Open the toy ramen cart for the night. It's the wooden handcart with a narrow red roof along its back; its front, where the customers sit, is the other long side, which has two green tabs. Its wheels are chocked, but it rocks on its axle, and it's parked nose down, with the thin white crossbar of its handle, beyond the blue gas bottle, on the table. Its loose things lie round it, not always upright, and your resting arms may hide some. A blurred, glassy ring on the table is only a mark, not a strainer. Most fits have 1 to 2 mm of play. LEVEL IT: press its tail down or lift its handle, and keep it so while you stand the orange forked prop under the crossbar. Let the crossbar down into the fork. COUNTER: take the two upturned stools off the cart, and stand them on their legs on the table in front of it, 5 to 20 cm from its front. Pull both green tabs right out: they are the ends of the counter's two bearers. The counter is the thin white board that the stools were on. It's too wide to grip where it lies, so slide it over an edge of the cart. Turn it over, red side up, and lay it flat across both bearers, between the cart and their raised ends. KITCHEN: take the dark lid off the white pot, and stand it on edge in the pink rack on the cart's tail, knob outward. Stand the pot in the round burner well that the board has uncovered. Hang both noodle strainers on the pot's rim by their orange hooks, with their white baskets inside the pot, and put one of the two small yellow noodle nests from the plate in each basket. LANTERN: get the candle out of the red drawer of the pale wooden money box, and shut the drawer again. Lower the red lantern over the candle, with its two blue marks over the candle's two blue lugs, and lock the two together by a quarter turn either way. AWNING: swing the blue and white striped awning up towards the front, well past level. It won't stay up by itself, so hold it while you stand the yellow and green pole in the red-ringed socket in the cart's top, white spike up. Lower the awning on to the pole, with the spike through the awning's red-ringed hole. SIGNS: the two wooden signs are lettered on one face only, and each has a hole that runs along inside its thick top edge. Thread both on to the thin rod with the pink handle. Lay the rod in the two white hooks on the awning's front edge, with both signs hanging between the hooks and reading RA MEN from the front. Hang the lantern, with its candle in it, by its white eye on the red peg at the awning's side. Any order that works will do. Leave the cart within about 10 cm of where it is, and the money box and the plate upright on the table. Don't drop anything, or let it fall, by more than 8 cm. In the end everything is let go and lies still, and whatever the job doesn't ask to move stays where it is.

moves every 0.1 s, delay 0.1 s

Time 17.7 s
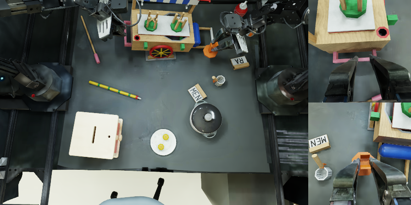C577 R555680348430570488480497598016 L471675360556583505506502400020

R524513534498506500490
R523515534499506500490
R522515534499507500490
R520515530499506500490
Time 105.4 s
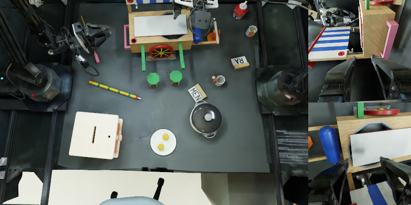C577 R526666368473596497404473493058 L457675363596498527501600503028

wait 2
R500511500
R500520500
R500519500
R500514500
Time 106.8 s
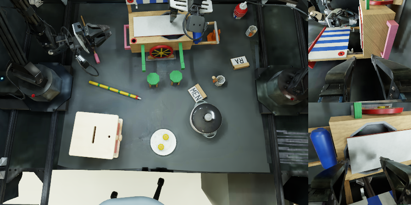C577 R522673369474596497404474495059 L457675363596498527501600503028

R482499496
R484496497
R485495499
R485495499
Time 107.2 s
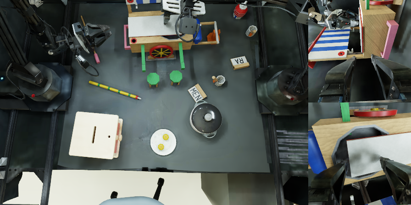C577 R516674368474597496404474495059 L457675363596498527501600503028

R488495498
R489496498
R489495498
R487495497
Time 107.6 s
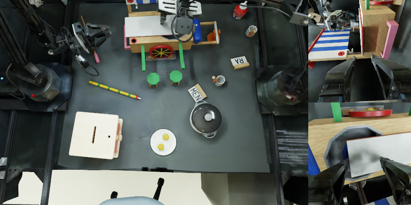C577 R514675368475597496403474494059 L457675363596498527501600503028

R487495497
R489495498
R492495498
R494495499
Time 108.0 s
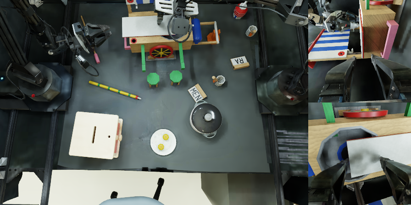C577 R511675368475597496403474494059 L457675363596498527501600503028

R494494498
R495494499
R495495499
R497496499
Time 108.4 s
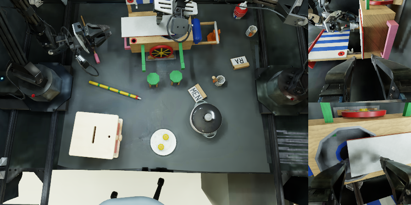C577 R511674368474597496404474494059 L457675363596498527501600503028

R498497499
hold
hold
hold
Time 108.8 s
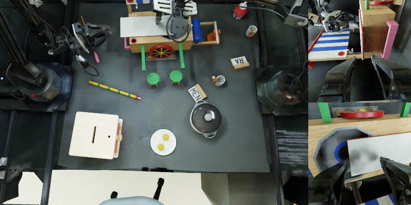C577 R510674368474596497404474494059 L457675363596498527501600503028

hold
R502492500 L511500503
R503487500 L520500505
R503483501 L525500504
R502483501 L520498505
R502481502 L516497507
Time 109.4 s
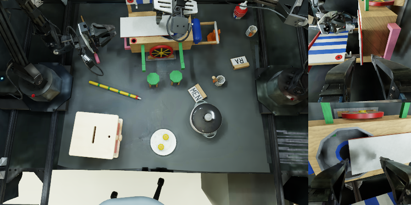C577 R511672367475597496403475494059 L463676364596499527500600502028

R502481502 L514497506
R503482502 L513496505
R503484503 L512496504
R503485503 L512495504
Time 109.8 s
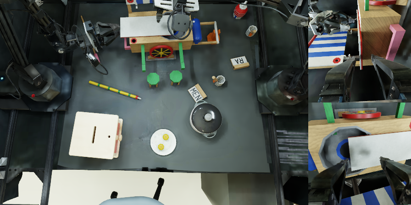C577 R511668367475597496403475493059 L467676366596500527500600501028

R503485504 L512495504
R503485504 L511495504
R503486504 L509495504500500498500
R503489504 L506495503
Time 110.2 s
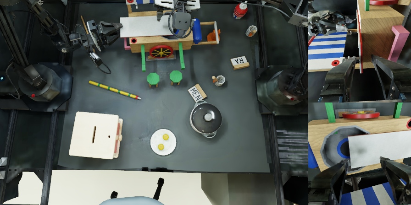C577 R511666367475597496403475493059 L469676366596500527500600501028

R502490504 L505495502
R502491504 L504496501
R502491504 L504495501
R502492504 L504495501
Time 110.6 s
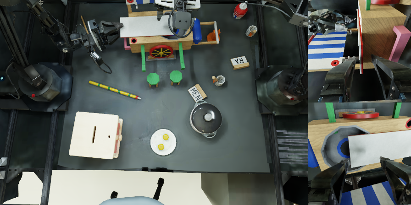C577 R511665367475597496404475493059 L470676367596500528500600501028

R502494504 L503495501
R502497503 L503496501
R501499501 L502497501
L501498500
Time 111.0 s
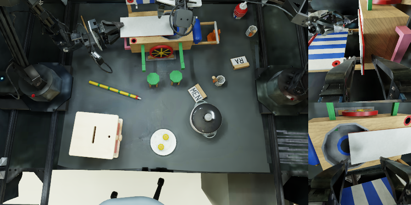C577 R512663367474596497404474494059 L471675367596499527501600501028

hold
hold
hold
L500500500500500500472
L500500500500500500472
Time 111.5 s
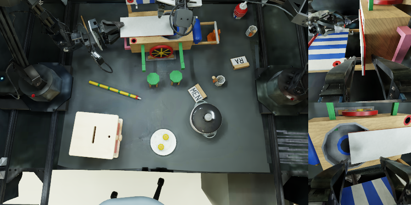C577 R512663367474596497404474494059 L471675367596498527501600501014

L500500500500500500486
L500501500500500501495
L500501500500500501495
L500501500500500500495
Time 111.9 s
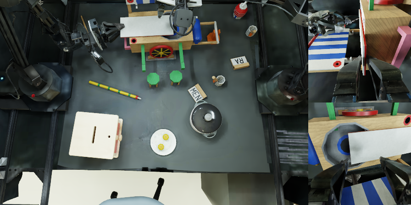C577 R512663367474596497404474494059 L471675367596498527501600502006

hold
hold
hold
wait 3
R510488490494497499500 L500488500
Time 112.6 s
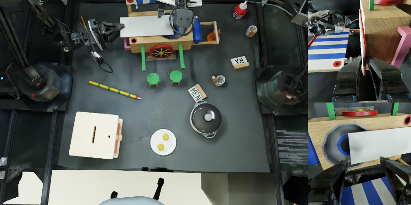C577 R512663367474596497404474494059 L471675367596498527502600501006

R519476481489494498500 L500475500
R523472478487492497500 L493480486497502499495
R521472480488492497500 L486492471493504499495
R518476482489493497500 L483501464491504499495
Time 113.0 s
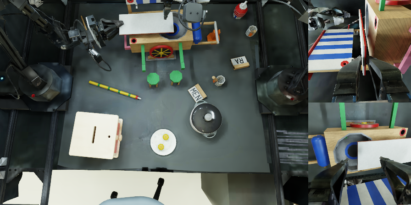C577 R517656361477596484404475490059 L470670365597499526501600500006

R511486489493496498500 L493495463487504496495
R505494495496498499500 L504489461483505494495
L506490470487505496495
L509490474486505496495
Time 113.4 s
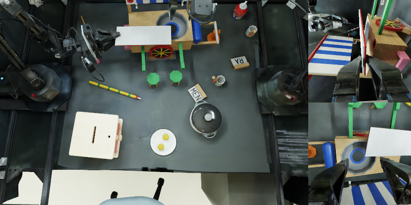C577 R521651358480595475404476488059 L469668352598499520505599483006

L512488477483504495495
L517487472480505495495
L518486472479505495495
L518487478479504496495
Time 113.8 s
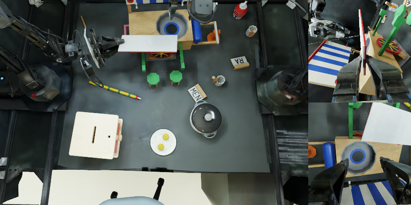C577 R521651358480595475404476488059 L474665343599497515508592462006

L519485481479504496495
R500502501 L520485483479504496495
R500502501 L521485485479503496495
R500502501 L520485486479503496495
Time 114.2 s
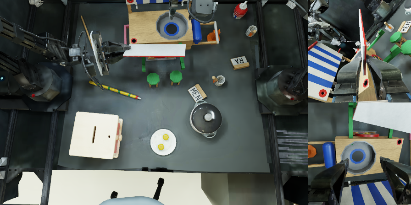C577 R521650358480595475404476488059 L481661334600497509508575435006

R500503500 L520485487479503496495
R500502500 L519486489479503496495
R500502500 L518486490479503497495
L517487490479503497495
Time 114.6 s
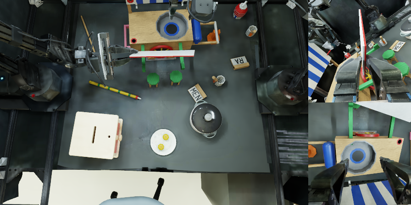C577 R521651358480595475404476488059 L488658329600498506506554416006

L517487491480503497495
L516488492480503497495
L515488494479503497495
L513489495479502497495
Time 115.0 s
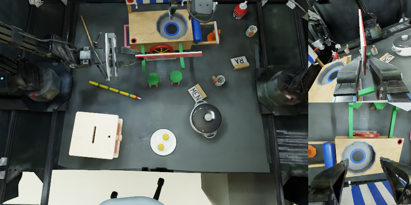C577 R521651358480595475404476488059 L493656325600498503504528404006

L513490494479503498495
L512492494479503498495
L511493496480503498495
L510494497480503498495
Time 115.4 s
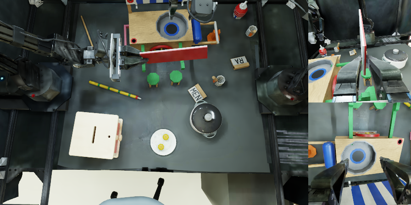C577 R521651358480595475404476488059 L496654323600497501501500400006

L510495498480503499495
L508495500480503499495
L507496501480502499495
L505497504480502499495
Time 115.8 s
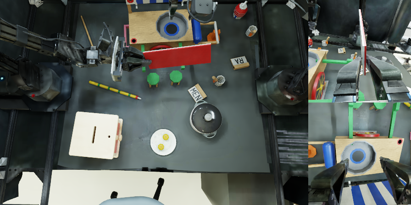C577 R521651358480595475404476488059 L498654321600498498497475403006

L504497505480502499495
L503497507480502499495
L502499507480501499495
L501499508481501499495
